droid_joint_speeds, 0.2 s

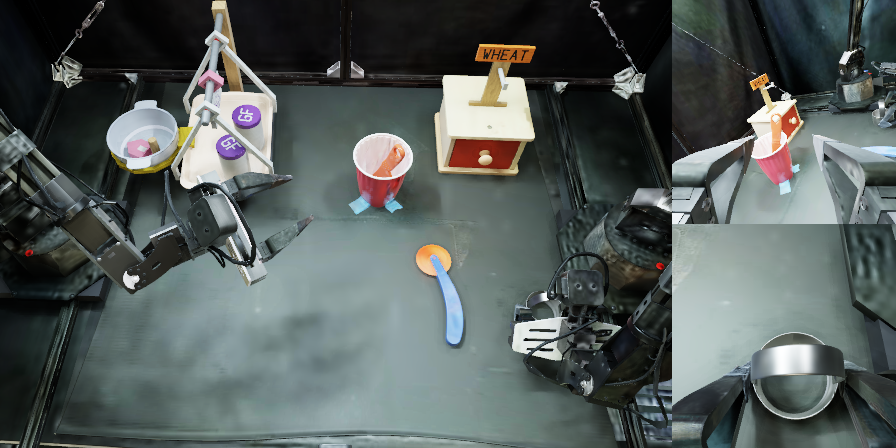R joints 60 17 44 -23 75 167, -90 -323 17, 76 0 -65, -1 -100 -1, 59. L joints -34 0 45 -73 -73 62, -33 61 228, 52 -85 -3, -81 -48 -33, 54. Camera -427 -3 812, 52 1 -85, 3 -100 0

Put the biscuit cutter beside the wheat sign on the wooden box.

[0.01, -0.01, 0.01, -0.01, -0.01, 0.00, 0.08, 0.00, 0.00, 0.00, 0.00, 0.00, 0.00, 0.13]
